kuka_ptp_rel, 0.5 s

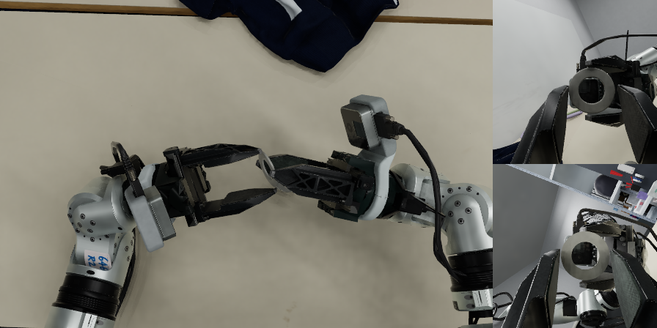R joints -48 -28 13 34 85 60 61, 303 -18 160, 18 91 38, 32 31 -90, 35. L joints -43 20 -20 35 -38 -48 -69, 302 0 159, 13 -93 36, -87 -28 -41, 35. Camera 241 10 683, 13 0 -99, -3 -100 0

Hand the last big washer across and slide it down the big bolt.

R: PTP_REL {A1 -1.16, A2 -4.52, A3 1.03, A4 -1.56, A5 -4.31, A6 -1.80, A7 1.79}
R: GRIP(0.0)
L: PTP_REL {A1 5.97, A2 8.48, A3 -0.23, A4 -13.27, A5 -0.56, A6 8.65, A7 5.39}
L: GRIP(49.9)
